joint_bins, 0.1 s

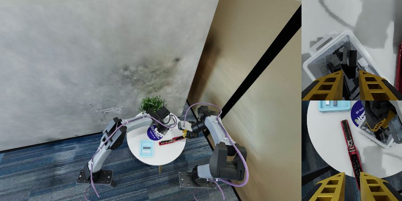R joints -5 83 61 -71 -31 -94, 236 -246 130, 1 52 -85, 100 -3 0, 18. L joints -51 133 108 -41 7 21, 321 -128 41, 15 -39 -91, -96 -29 -3, 19. Camera -110 -50 884, 64 3 -77, 3 -100 -2

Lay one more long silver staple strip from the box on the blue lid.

128 128 128 128 128 128 45 128 129 128 128 129 128 48
